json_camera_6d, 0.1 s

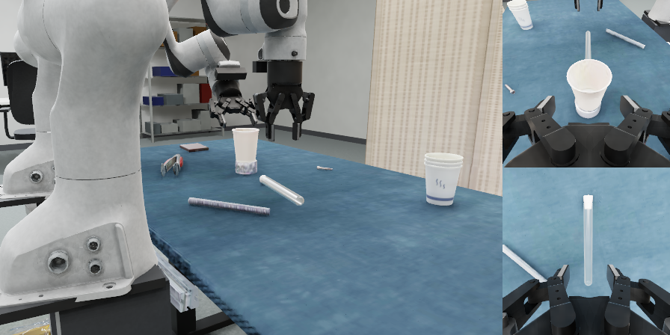R 71 -75 966, 0 98 21, 94 -7 34, 50. L -34 -125 1256, 28 76 -59, -94 8 -34, 85. Camera 276, 0 -98 -21
{"right": {"position": [0.071, -0.075, 0.966], "rotation": [-0.345, -0.199, 0.917, 0.939, -0.071, 0.338], "gripper": 0.050}, "left": {"position": [-0.034, -0.125, 1.256], "rotation": [0.210, -0.645, -0.734, -0.936, 0.084, -0.342], "gripper": 0.085}}

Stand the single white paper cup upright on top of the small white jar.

{"right": {"position": [0.071, -0.075, 0.966], "rotation": [-0.344, -0.199, 0.918, 0.939, -0.073, 0.336], "gripper": 0.050}, "left": {"position": [-0.042, -0.153, 1.268], "rotation": [0.211, -0.645, -0.734, -0.938, 0.076, -0.337], "gripper": 0.085}}
